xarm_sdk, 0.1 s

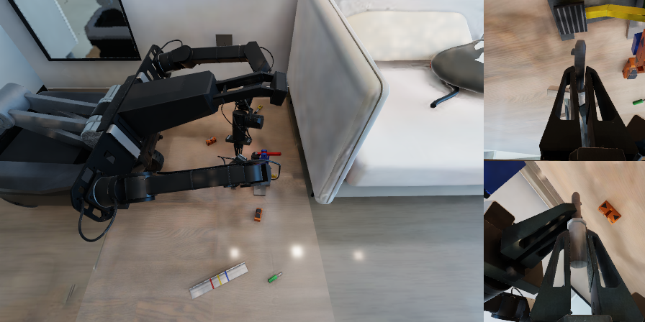R 237 -16 153, 1 87 -49, -55 -40 -73, 13. L 244 17 142, 0 -36 -93, 97 -22 8, 7. Camera 287 -663 980, -2 61 -79, 100 5 1
right.set_servo_cartesian([237.2, -16.0, 152.5, -123.5, 28.4, -18.1])
right.set_gripper_position(108)
left.set_servo_cartesian([243.6, 16.8, 142.2, 174.9, 20.4, 75.7])
left.set_gripper_position(63)

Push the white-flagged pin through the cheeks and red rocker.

right.set_servo_cartesian([237.4, -15.6, 152.3, -123.4, 28.4, -18.1])
right.set_gripper_position(0)
left.set_servo_cartesian([243.8, 16.8, 142.2, 174.9, 20.4, 75.7])
left.set_gripper_position(167)
